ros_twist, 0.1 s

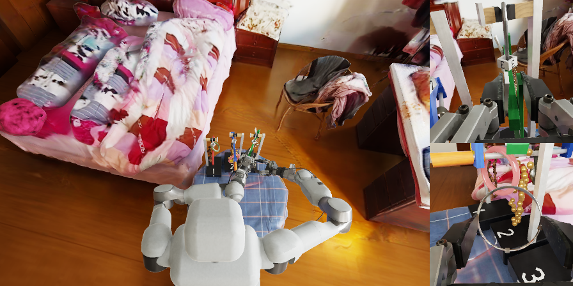R 536 -221 191, 38 90 -21, 92 -39 0, 66. L 563 -192 323, 92 -35 -19, -36 -93 -3, 17. Camera -100 -13 1442, 53 2 -84, 2 -100 -1

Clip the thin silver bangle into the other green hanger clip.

right_twist: {linear: {x: -0.003, y: 0.001, z: 0.001}, angular: {x: 0.00, y: 0.00, z: 0.00}}
right_gripper: {position: 0.025}
left_twist: {linear: {x: 0.000, y: 0.000, z: 0.000}, angular: {x: 0.00, y: 0.00, z: 0.00}}
left_gripper: {position: 0.000}
